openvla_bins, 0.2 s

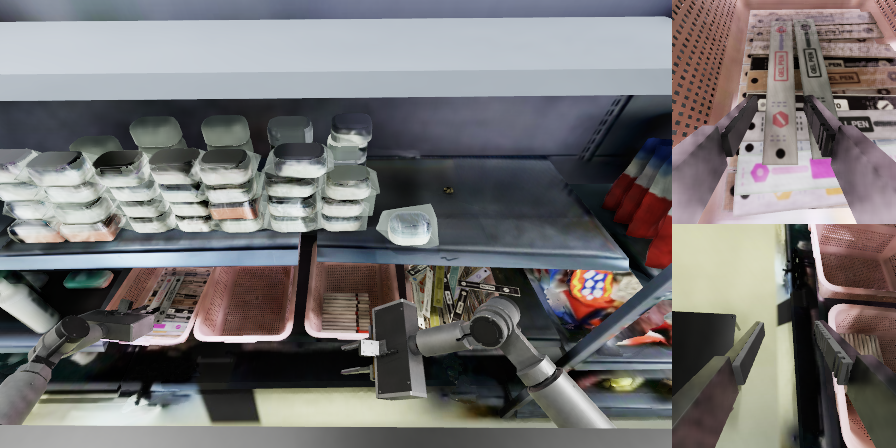R 24 284 672, -66 41 63, 2 -83 56, 41. L -551 251 942, 8 -3 100, 99 7 -8, 38. Base. Camera 871, 0 -71 -70

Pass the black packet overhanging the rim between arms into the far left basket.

128 128 128 128 128 128 117 128 106 101 130 128 128 126 128 128 128
